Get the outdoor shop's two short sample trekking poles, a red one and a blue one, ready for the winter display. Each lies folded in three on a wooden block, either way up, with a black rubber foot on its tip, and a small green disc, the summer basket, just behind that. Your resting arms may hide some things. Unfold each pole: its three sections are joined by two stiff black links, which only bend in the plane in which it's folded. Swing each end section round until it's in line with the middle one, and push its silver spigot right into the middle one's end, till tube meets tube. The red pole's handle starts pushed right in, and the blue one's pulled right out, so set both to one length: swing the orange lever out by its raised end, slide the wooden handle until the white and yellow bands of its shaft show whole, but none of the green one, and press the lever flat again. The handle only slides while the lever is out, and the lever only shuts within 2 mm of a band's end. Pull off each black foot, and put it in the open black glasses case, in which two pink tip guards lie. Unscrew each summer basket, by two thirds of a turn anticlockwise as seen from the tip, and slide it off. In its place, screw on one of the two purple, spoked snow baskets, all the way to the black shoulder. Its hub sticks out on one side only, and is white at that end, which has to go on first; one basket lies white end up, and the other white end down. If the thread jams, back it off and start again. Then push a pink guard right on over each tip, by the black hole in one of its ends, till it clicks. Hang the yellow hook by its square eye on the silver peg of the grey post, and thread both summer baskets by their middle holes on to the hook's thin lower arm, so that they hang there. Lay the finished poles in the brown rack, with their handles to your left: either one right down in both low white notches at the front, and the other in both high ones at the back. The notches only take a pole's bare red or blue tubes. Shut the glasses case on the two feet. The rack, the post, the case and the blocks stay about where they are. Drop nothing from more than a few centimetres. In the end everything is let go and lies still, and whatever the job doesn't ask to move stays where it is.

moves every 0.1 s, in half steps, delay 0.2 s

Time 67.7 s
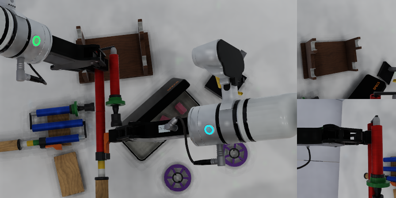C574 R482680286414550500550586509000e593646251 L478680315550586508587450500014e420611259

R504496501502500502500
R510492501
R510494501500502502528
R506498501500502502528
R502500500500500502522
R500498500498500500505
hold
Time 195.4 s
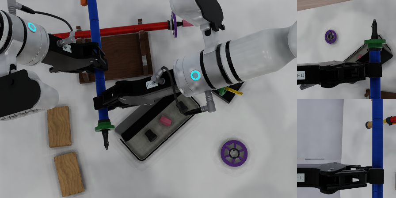C574 R478677298415551487550586509015e579642266 L478677313549587509414550492014e419614257

R500500500500502500508
R501500490 L491504509
R501502490 L493502507
R501502490 L495500505
R527486493 L496500503
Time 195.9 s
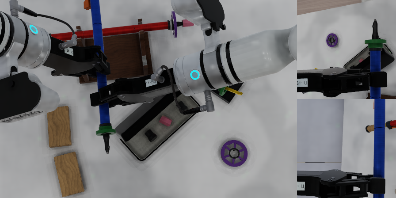C574 R478677299415551490550586509024e580642266 L479677312550586507414550492014e419614257

R550470500 L498500504
R557468509
R537480507512492502520 L475506487
R519486506526484503520 L453510474
R513486508530482504513 L440516464
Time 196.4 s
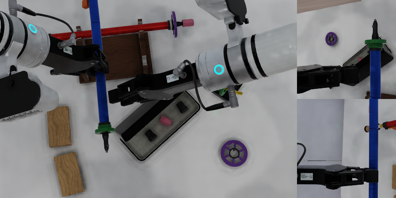C574 R486672299415551489550586511027e584641266 L478677312550586508414550492014e418614256

R511484509530482506500 L442514464
R511486507530480506500 L442516464
R511486507530480504500 L442516464
R511484507530482504500 L465508477476458497490
R511484507530482506500 L489502491454418494490
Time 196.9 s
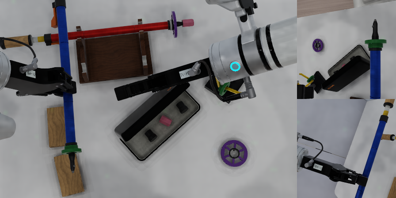C574 R489669301414550488542581542043e586639267 L464681304550586508414550492014e409617247

R511486507530482506500 L502498500449410491490
R511486507530482504500 L500500500449410491490
R511484507530482504500 L500500500447408491490
R513484510530480504500 L502500498447410491490
R513486510530480504500 L502500498447410491490
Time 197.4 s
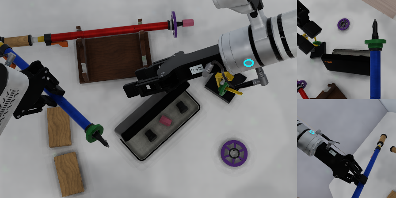C574 R492665303414550488529566569043e587637268 L461681302549587508453535419014e407617244

R511484507530482506500 L502502496449408491490
R511484507530482506500 L502502496470448494490
R511486507530482506500 L504502497494490499490
R511486507530482504500 L504500497
R511486507530482504500 L504500497
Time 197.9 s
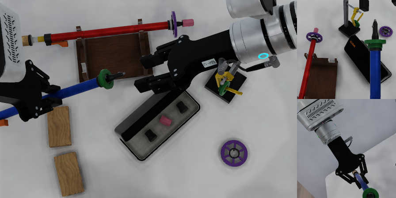C574 R495662306414550487513545588043e588634270 L461681302549587509517500401014e407617244

R511484507530480504500
R511484507530480506500
R494496503518490504500
R480508497
R477512493
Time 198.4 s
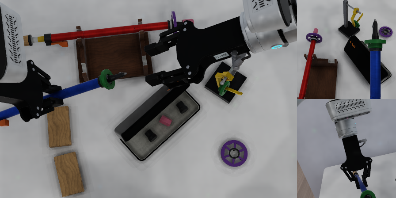C574 R498659308414550487497520598043e588632272 L461681302549587509516500401014e407618244

R480512496
R484508496
R486506496
R486506498
R486506496
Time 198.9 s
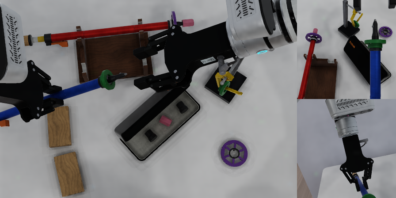C574 R493661307414549487497519598043e586634272 L461681302549587508516500401014e407618244

R486506496
R490504499
R494502499
hold
hold
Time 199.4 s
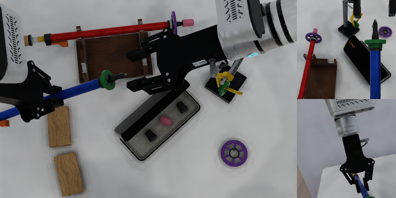C574 R491663307414549487496519598043e585635272 L461681302549587508516500401014e407618244

hold
R482510496
R470516494
R469516492
R476512495
R480512496
R484508498
